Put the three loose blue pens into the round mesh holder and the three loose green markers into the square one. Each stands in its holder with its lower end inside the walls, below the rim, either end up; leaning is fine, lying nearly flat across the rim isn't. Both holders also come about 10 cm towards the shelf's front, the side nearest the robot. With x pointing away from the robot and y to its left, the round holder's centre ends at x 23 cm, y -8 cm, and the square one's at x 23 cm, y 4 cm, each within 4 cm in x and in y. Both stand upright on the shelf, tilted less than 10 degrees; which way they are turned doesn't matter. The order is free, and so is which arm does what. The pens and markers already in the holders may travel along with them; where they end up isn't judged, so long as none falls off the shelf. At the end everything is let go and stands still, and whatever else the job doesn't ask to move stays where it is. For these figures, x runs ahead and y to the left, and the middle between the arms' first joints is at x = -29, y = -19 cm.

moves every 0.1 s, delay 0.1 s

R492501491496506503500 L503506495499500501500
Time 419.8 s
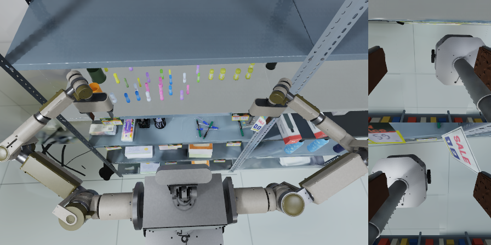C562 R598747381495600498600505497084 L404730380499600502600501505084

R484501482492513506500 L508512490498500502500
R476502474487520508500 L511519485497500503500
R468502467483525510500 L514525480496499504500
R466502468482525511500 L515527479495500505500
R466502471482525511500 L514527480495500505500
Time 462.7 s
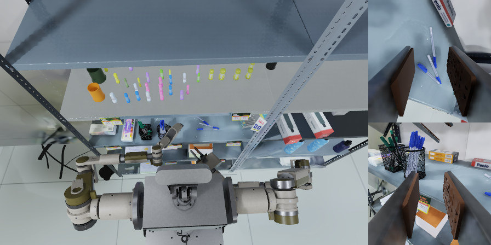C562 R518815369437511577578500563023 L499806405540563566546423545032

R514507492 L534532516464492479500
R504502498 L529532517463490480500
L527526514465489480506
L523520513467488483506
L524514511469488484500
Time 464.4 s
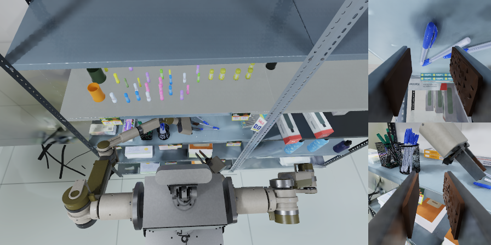C562 R524818366439510579579500561023 L528833417576564511486500599035

L509511499500500500495
L506508499500500500495
L504505500500500500495
L503504499500500500495
L502502499500500500495
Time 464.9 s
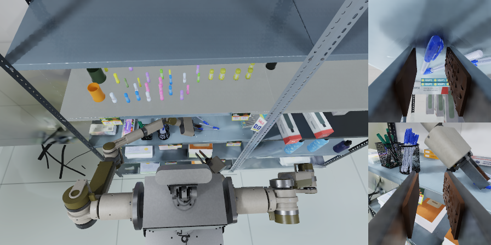C562 R524818366439510579579500561023 L531838417576565511486500599025

L501501500500500500495
L501500499500500500495
L500500501500500499495
L499500500500500500495
L500500500500500500495
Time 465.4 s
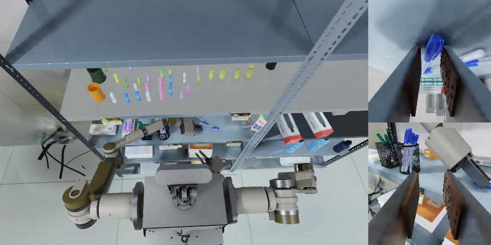C562 R524818366439510579579500561023 L531838417576564511486500599017

L500500500500500500495
L500500500500500500495
L500500500500500500495
hold
hold
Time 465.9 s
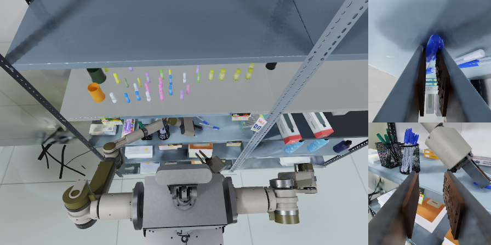C562 R524818366439510579579500561023 L532838417576564511486500599008

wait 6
L497485500
L494471500
L480472493509505505500
L469477485518510511500
L464486480524512515492
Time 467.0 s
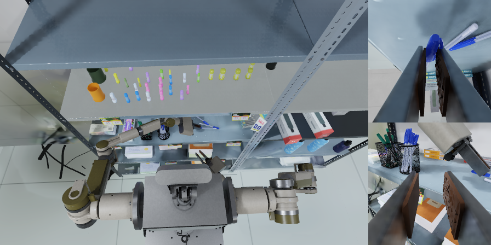C562 R524818366439510579579500561023 L527828414573568512492491599008

L463494478527513517492
L461491476527513521493
L459483475529513524493
L460475477529513526493
L459471478528512528493
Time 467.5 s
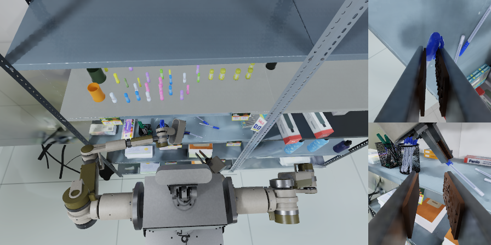C562 R524818366439510579579500561023 L506820401546582536529449581008

L463463479525512529493
L466458483523512530493
L465453490521511531493
L468449490520510531493
L466451496519510533493
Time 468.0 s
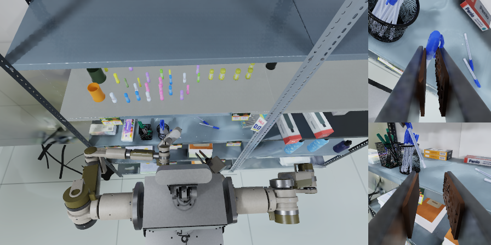C562 R524818366439510579579500561023 L484798393506576565576454546008

L464456499516509535493
L473481504511506525493
L481506508507503516493
L488510505503501509493
L498503500
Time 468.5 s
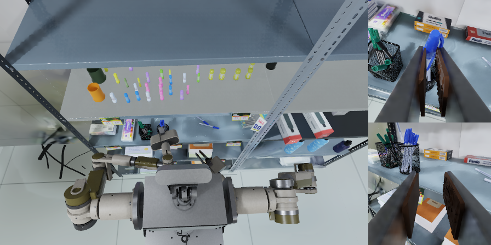C562 R524818366439510579579500561023 L470787393482557580595490529008

hold
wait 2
L499509502499500500493
L499519504
L498529507497499499493
L498535508496499499493
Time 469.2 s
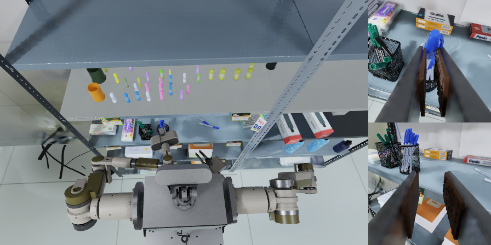C562 R524818366439510579579500561023 L470792395482558579595490529008

L496533509496500500493
L497532509495500500493
L497524508496499500493
L498517506497500499493
L498512503
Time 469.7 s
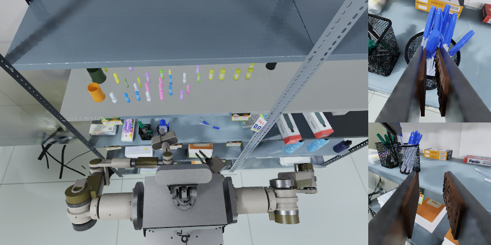C562 R524818366439510579579500561023 L469807399483564575595491530007

L498507502
L499504501
hold
hold
hold
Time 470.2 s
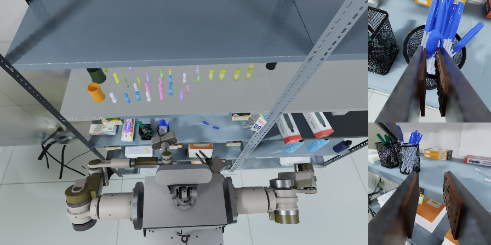C562 R524818366439510579579500561023 L468810400484565574595491529007

hold
L500499500499500500514
L500499499499500500514
L501497497500500500506
L502497494
L503492486
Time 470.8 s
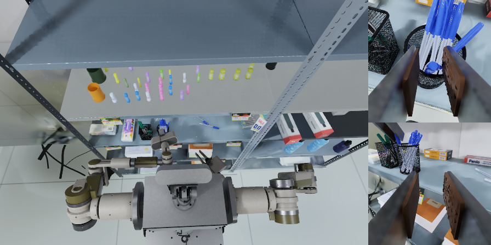C562 R524818366439510579579500561023 L468810399483566574595491530021

L504487477
L505488478
L505490482
L503495491
L502499497
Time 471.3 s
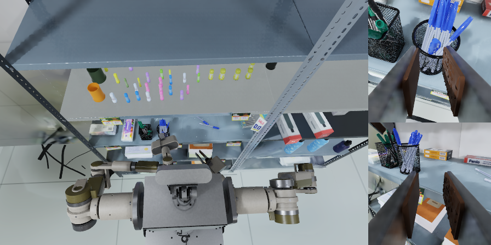C562 R524818366439510579579500561023 L470805390483566574595491530021

hold
hold
L509511499496496493500
L519521499491492485500
L532528507486489477500
L540534513482486472500
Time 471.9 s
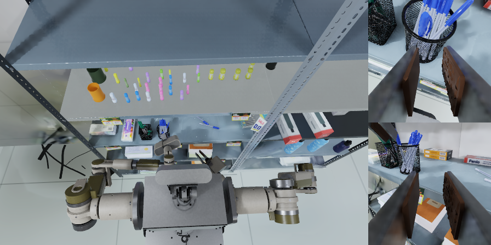C562 R524818366439510579579500561023 L478814391492577563587474542021

L541531520481484471500
L541527525481484471500
L540523527481484471507
L537522528481483472507
L539516529479483472509
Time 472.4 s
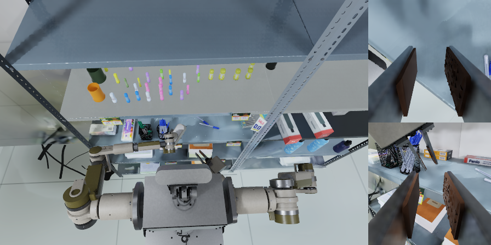C562 R524818366439510579579500561023 L500828402524589539551455573027

L539512529478483472507
L540503531478481473508
L538499531477481475507
L538496531478481476505
L540494530478480475500
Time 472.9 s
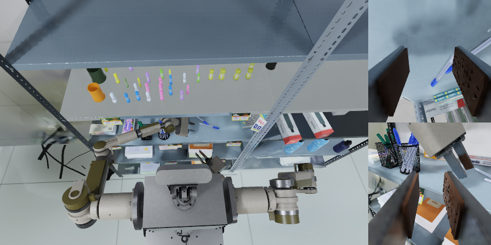C562 R524818366439510579579500561023 L520832418560578519499476597042

L531497521484485482500
L523500513488489489500
L513499506494495494500
L505498500
hold
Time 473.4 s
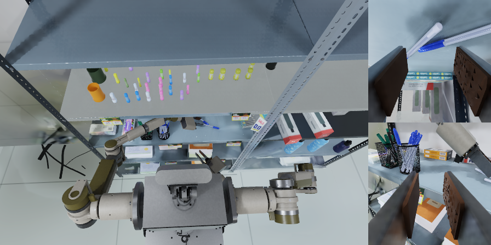C562 R524818366439510579579500561023 L532832427574564518476500597043

hold
hold
hold
L504503501500499500482
L506508503500498500482
L508511502500499500494
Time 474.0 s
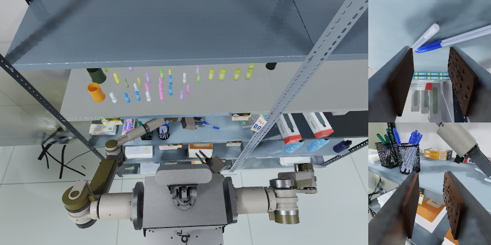C562 R524818366439510579579500561023 L532833428574564520474500597027

L508512501
L507510500
L506507500
L504504500499499500494
L503503500499499500494
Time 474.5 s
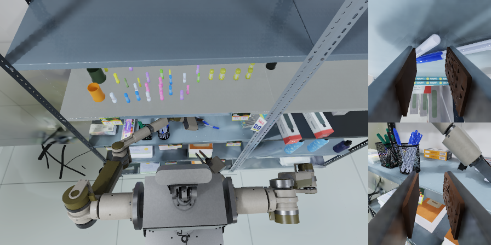C562 R524818366439510579579500561023 L535837429574564520474500596025

L501502496500500500493
L498500492500500500494
L496501486500500500494
L497500480
L497501478
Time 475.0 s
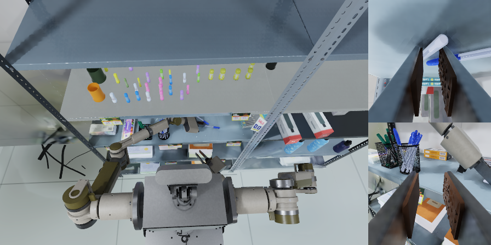C562 R524818366439510579579500561023 L536838423574564520474500596013

L498501478
L499501481
L501501485
L501501491500500500495
L500501496500500500495
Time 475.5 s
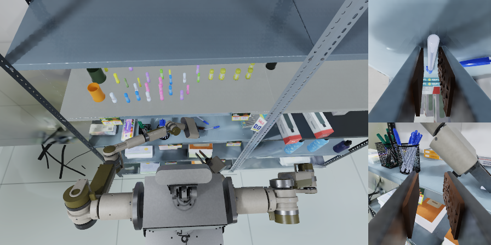C562 R524818366439510579579500561023 L536838415574564520474500596011

L500501499500500500491
L500501499500500500492
L500500499499500500494
L500500500499500500494
L501500500500500500494
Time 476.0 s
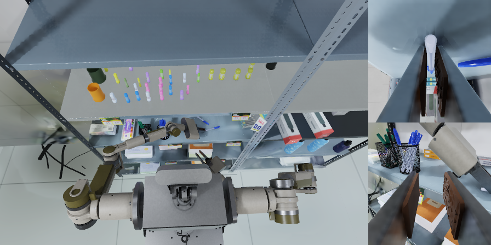C562 R524818366439510579579500561023 L537838414574564520474500596007

hold
hold
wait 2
L497485500
L494471500
L483470482509510508494
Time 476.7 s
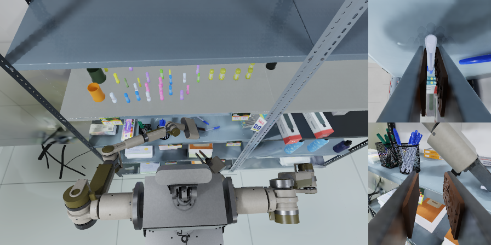C562 R524818366439510579579500561023 L536832413574564520474501596007

L471473464518520516494
L469482460521524520494
L470490458522525523494
L469493467524523524494
L470491471526522525494
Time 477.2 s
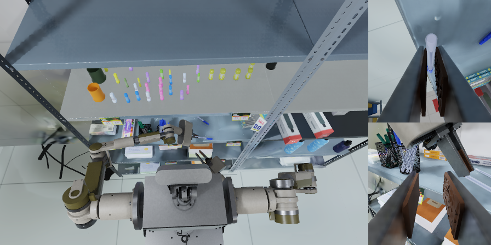C562 R524818366439510579579500561023 L520824393551584521524463590007

L468486478525519526494
L467481486526518526494
L464468493524517526494
L462458497521515526494
L461452503521514525494
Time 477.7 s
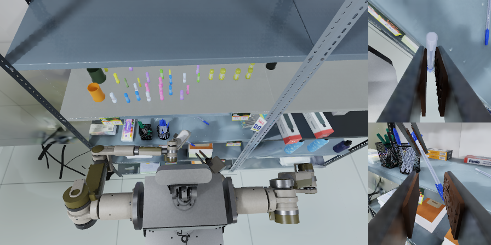C562 R524818366439510579579500561023 L501813387517587545569456558007

L464453504518513523494
L462452507517511524494
L461453509517510524494
L458463518516508523494
L457472527515507521494
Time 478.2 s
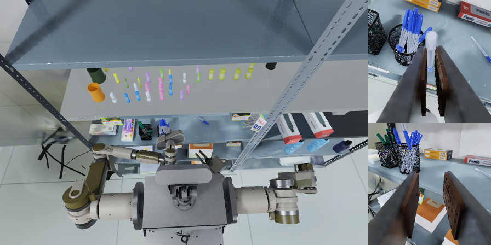C562 R524818366439510579579500561022 L480787390491570571594483528007

L466493522509504515494
L475509517505502509494
L487508508502501505494
L495504501
L500500500
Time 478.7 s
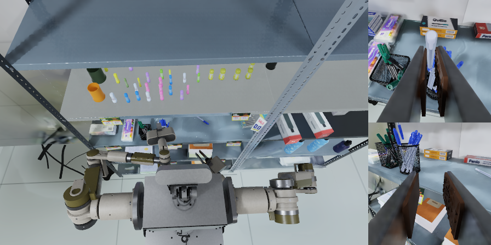C562 R524818366439510579579500561022 L465785398481558579598502522007

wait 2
L500509502499500499494
L500518503498500499494
L498526506495499500494
L498530509492499499494
L497528511491500498494
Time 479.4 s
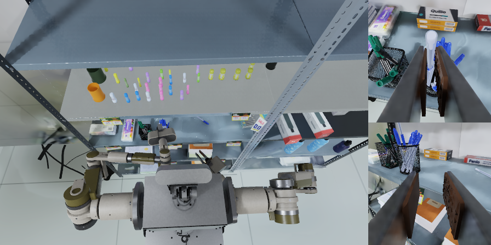C562 R524818366439510579579500561022 L466793400483563576598501521007

L496527512491500499494
L496521510493499499494
L497515507495500499494
L498510505497500500494
L498506503
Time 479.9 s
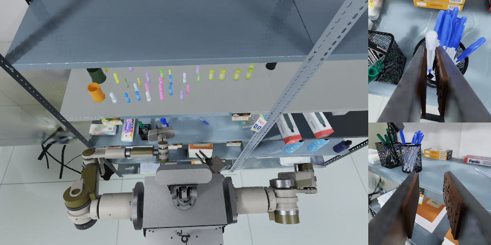C562 R524818366439510579579500561022 L465805404485573567598501521007

L500503501
hold
hold
hold
L500499500499500500515
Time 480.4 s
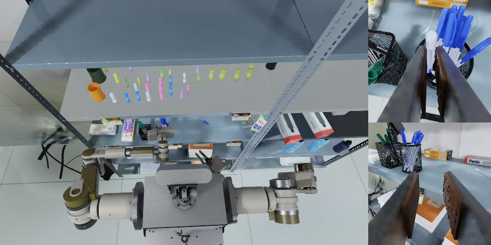C562 R524818366439510579579500561022 L464806405484573566598502522007

L500499500499500500515
L501497498500500500506
L501497494
L503492485
L504487477
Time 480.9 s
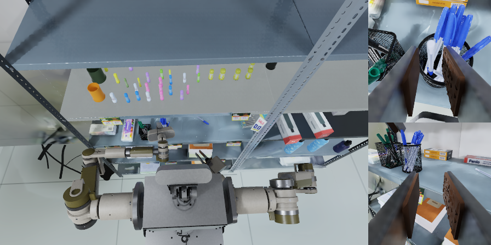C562 R524818366439510579579500561022 L464805403484573566598502522021

L506488479
L505490482
L502495491
L501499498
hold
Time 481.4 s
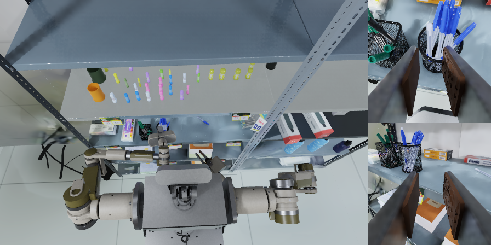C562 R524818366439510579579500561022 L466800395484573566598502521021

hold
R504503513497503499500 L496504498503502500500
R509506526494505498500 L492507496506503501500
R514507542491508496500 L486512493510504502500
R517508552488511495500 L484514491513506502500
R518505556487511496513 L480516489513506503500
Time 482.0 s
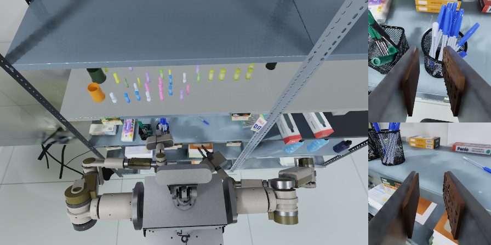C562 R529823379448523583585503553022 L463802394487564576599501516021

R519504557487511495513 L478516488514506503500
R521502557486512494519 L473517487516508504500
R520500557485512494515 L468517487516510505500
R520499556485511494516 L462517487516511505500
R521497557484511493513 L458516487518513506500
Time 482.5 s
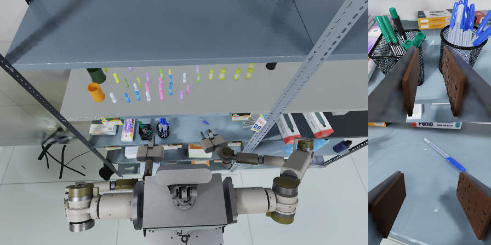C562 R539827408471551581595504531054 L452809387499537593600505499021

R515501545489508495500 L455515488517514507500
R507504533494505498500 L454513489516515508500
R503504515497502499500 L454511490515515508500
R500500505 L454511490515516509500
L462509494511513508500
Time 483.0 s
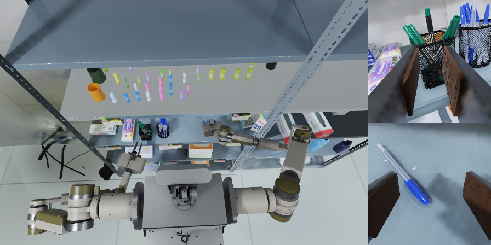C562 R545828426484564575598501520062 L429815379528505596593523472021

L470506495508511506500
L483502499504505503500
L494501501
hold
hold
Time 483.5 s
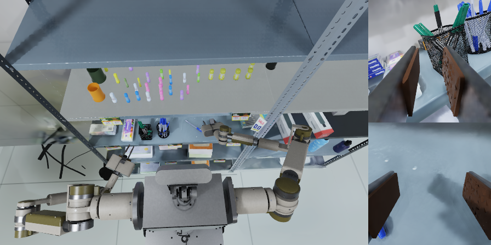C562 R545828426484564575598501520062 L420817377536501593589531465021

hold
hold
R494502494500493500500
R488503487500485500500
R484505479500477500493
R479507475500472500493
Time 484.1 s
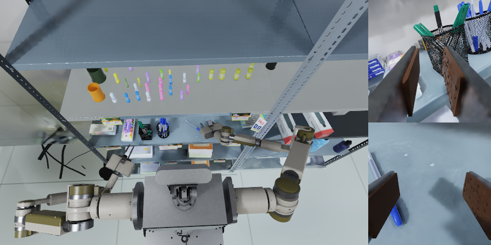C562 R537829421466564569590501543059 L420817377536501593589531465021

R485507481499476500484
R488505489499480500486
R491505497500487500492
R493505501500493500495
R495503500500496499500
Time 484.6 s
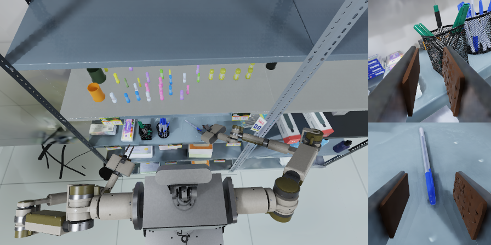C562 R531832414447564555572501570042 L420817377536501593589531465021

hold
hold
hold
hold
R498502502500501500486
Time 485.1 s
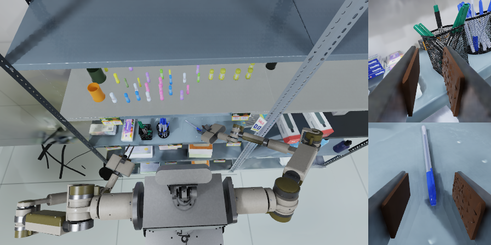C562 R531833414446565553570500571041 L420817377536501593589531465021

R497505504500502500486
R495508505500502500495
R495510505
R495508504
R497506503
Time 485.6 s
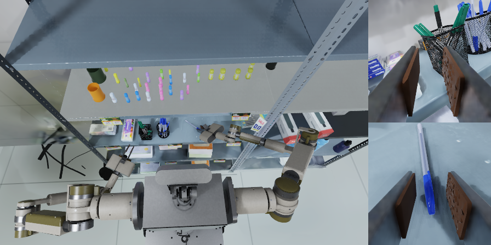C562 R529836417447565555572500569029 L420817377536501593589531465021

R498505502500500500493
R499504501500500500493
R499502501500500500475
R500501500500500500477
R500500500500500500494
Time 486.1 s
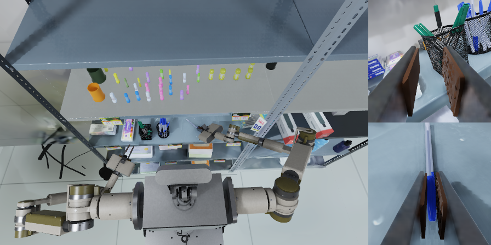C562 R528837417447564555572500569007 L421817377536501593589531465021

R500500500500500500494
R500500500500500500494
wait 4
R502484498
R505469495
R499472484511488491494
R491483472522475481494
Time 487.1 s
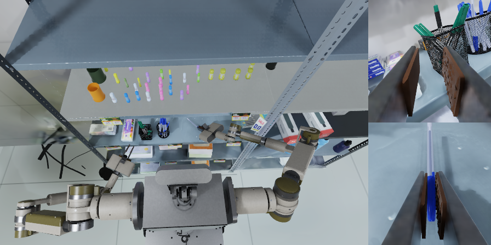C562 R528830415447564555569496572007 L421817377536501593589531465021

R484481474523472476494
R479475481522473474494
R475468489523474473494
R474465493522474472494
R473462496521474471494
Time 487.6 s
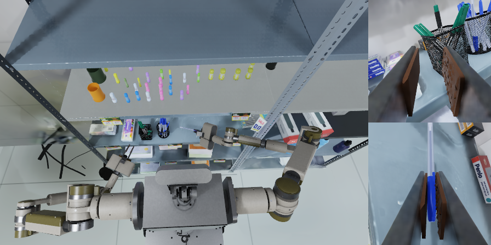C562 R520818404449565557511439579007 L421817377536501593589531465021

R472459497522474471494
R472460498522475471494
R471461498521475471494
R468461497522474471494
R468463498522475471494
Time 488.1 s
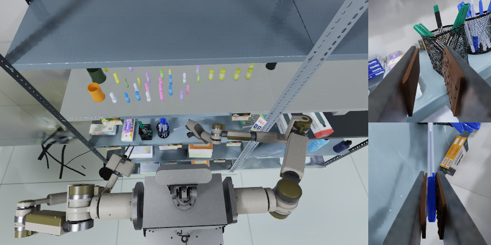C562 R504796402457565563435430529006 L421817377536501593589531465021

R463467499522475471494
R458472499522474471494
R453481499522475470494
R451488499521475471495
R459499496515481478495
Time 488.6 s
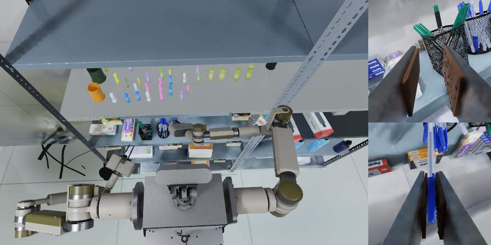C562 R483784401459558571409478465006 L421817377536501593589531465021

R471508496510488486495
R484506496505494493495
R496503498
hold
hold
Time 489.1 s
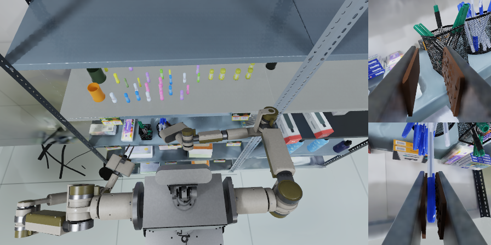C562 R476786400459557572411493455006 L421817377536501593589531465021

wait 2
R499508501499499500495
R498516502497499500495
R497523505494500499495
R495528507492500499495
R496527510491499499495
R496526510490499499495
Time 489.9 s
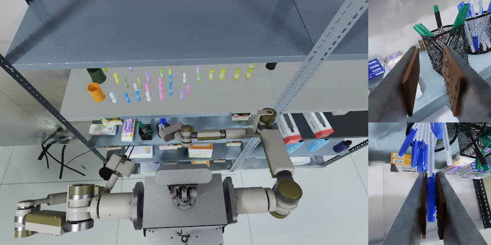C562 R474797403459563566412490454006 L421817377536501593589531465021

R497520509492500499495
R497515505494500499495
R498509504497500499495
R499506502
R499503500
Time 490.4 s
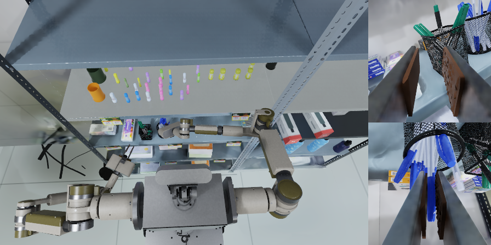C562 R472805406460571558412487455006 L421817377536501593589531465021

R500501500
hold
hold
hold
R500500500499500500516
R500499500499500500516
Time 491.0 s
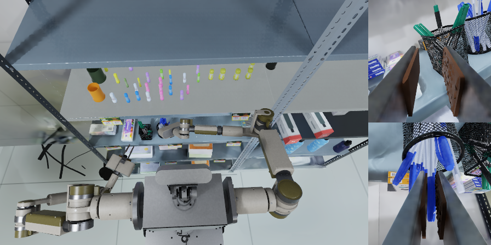C562 R472806406460572557412487455015 L421817377536501593589531465021

R501497497501500501506
R503496495
R510492487502500502500
R514488480504500503500
R519488473505500504500
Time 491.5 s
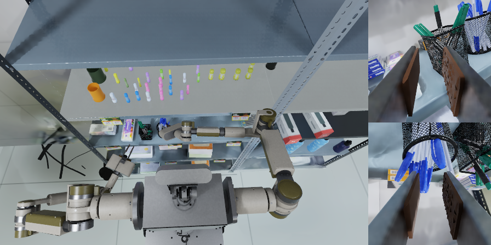C562 R474802402458569559412486454021 L421817377536501593589531465021

R522488468507500505500
R520493472504500503500
R515497478
R507498489
R502500497
